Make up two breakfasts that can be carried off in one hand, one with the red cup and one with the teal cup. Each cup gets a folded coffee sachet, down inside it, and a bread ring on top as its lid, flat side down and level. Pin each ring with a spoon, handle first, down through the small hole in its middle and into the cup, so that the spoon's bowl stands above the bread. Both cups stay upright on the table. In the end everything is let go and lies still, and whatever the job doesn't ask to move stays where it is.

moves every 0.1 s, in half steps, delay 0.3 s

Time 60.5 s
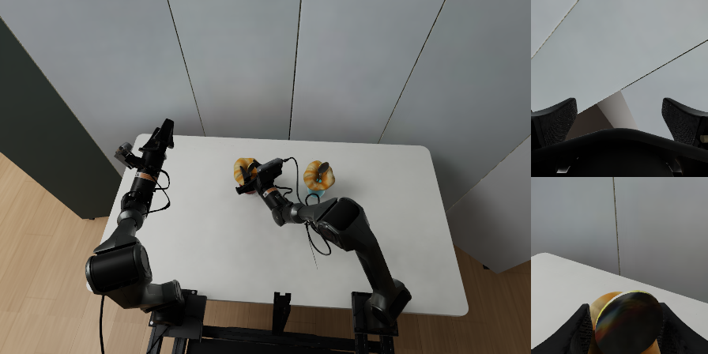C560 R482728397449514585586505551044 L429667392524471593447576537099

hold
hold
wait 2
R507492486500500500513
R517488471500500500513
R531476448500502500506
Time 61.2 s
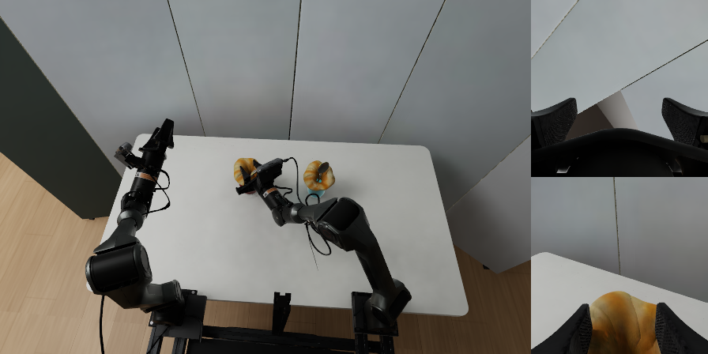C560 R482728397449514585586505551044 L429667392524471593447576537099

R537466431
R537466427499500502500
R536470433497498501500
R527480438486490493500
R517490439474484485500
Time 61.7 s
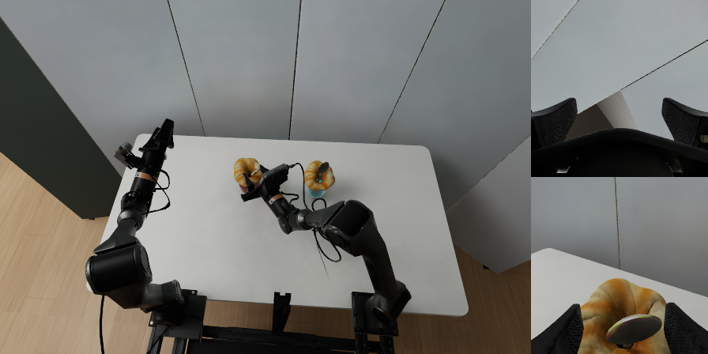C560 R488725388448515584586505552057 L429667392524471593447576537099

R510502431464474475500
R510514422455468466500
R513518417451468459500
R517518414450470457500
R513512417456474459500
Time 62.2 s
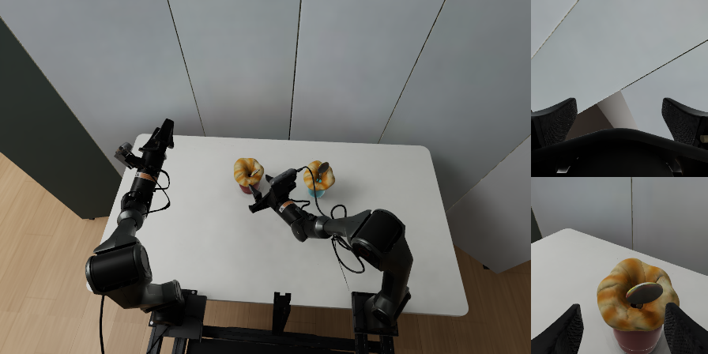C560 R492720374442531575580506559057 L429667392524471593447576537099

R509504421462476465500
R504498435472482472500
R500496446480486478500
R497496467488492487500
R497496483494496495500
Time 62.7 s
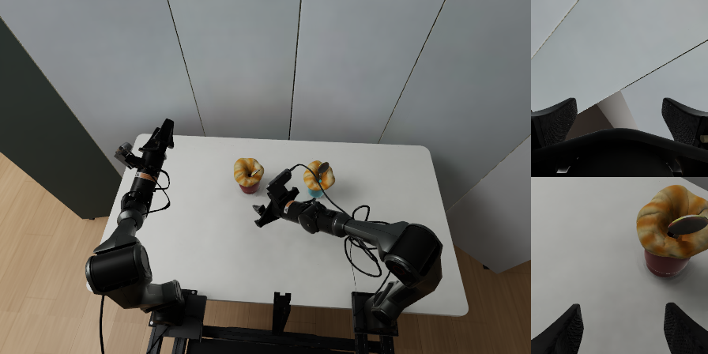C560 R495722357443566549569507572057 L429667392524471593447576537099

R496494494
R495492497
R495492497
R495492497
R496494498
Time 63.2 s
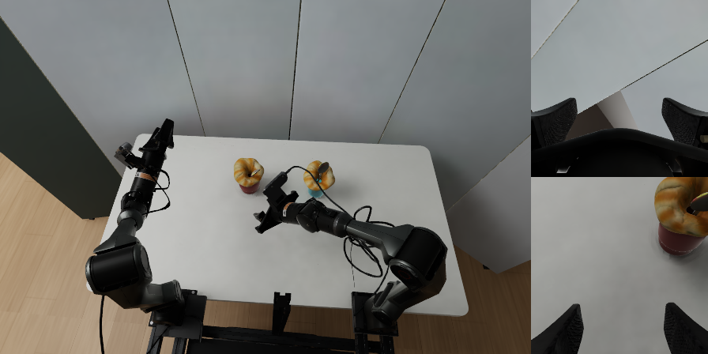C560 R496722352446573542566506575057 L429667392524471593447576537099

R496496498
hold
hold
hold
hold
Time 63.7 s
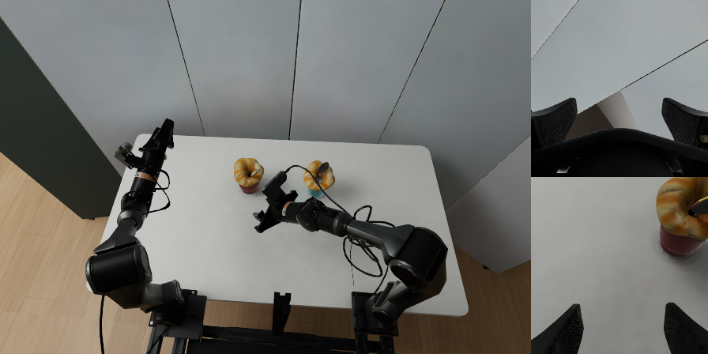C560 R495721352446573541566507575057 L429667392524471593447576537099

hold
hold
hold
hold
hold
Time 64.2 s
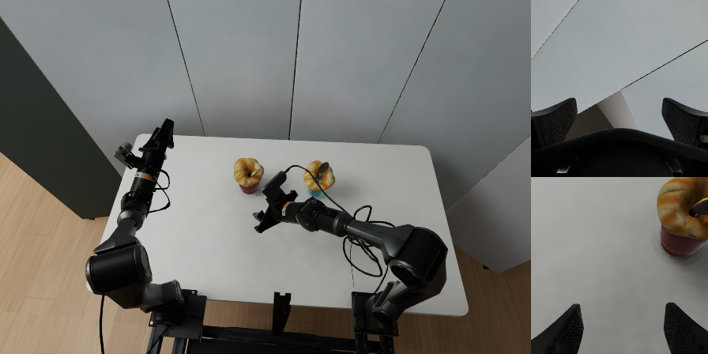C560 R495721352446573541566507575057 L429667392524471593447576537099

hold
hold
hold
hold
hold
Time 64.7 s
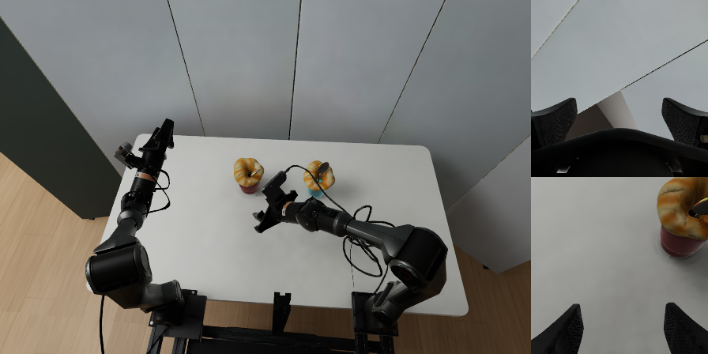C560 R495721352446573541566507575057 L429667392524471593447576537099

done
